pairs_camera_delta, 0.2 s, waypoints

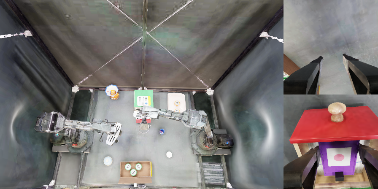R 14 167 1217, -2 33 94, -100 -2 -2, 53. L -161 306 1125, 15 48 86, 38 -83 40, 29. Camera 1258, 1 -43 -90

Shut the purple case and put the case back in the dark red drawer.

R: position x=+0 y=+3 z=+3 rotation rx=-0.1 ry=+0.3 rz=-0.3 grip=-14 | L: position x=+0 y=+0 z=+0 rotation rx=+0.0 ry=+0.1 rz=+0.0 grip=+2
